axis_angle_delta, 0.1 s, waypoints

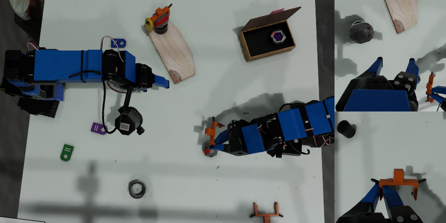R -64 -111 82, -19 52 -83, 97 -5 -25, 4. L 36 56 107, 5 -35 -94, 16 -92 35, 47. Camera -118 1 722, 16 2 -99, 12 -99 0

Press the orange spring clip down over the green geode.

right position: 3.0 3.2 0.3; rotation: 0.66 -0.71 0.23 8.5; gripper: 0.0
left position: -1.3 -1.5 0.7; rotation: -0.89 -0.14 -0.43 8.4; gripper: 4.8
